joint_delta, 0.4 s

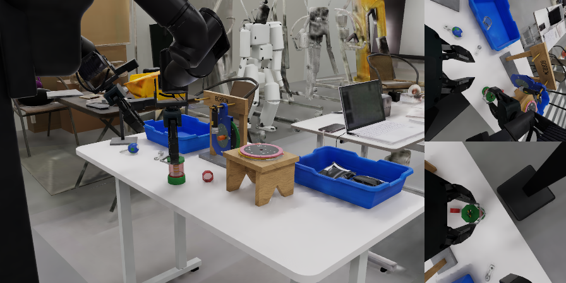R joints -47 -19 89 -84 40 14 72, 334 -5 81, 0 0 -100, 55 84 0, 66. L joints 1 61 -38 -126 57 41 21, 323 167 158, 46 -32 -83, -57 -82 0, 46. Camera -436 -1059 540, 64 71 -30, 75 -67 -1

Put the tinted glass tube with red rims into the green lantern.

R565515443480520665523459 L500500500500500500500499
